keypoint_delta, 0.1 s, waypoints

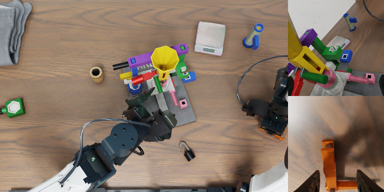R 419 900 201, 21 95 -22, 52 8 85, 40. L 45 704 220, 62 25 74, 59 48 -65, 90. Camera 925, 0 95 33, 100 0 0

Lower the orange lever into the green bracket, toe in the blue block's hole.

R499507492503498500498499492 L498500501505501494500499502
